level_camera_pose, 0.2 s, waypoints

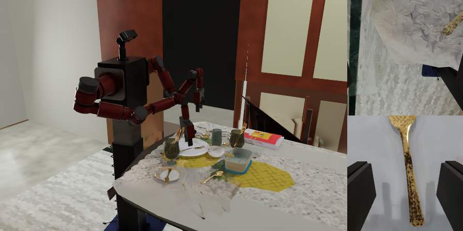R 93 795 1705, 12 99 9, 28 5 -96, 46. L 192 739 2178, 2 100 -1, -31 -1 -95, 78. Camera 859, 0 34 94, 100 0 0
R523699676512599509528505404046 L548685794502600499469499405078

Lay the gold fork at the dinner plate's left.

R523701676520597510532503405039
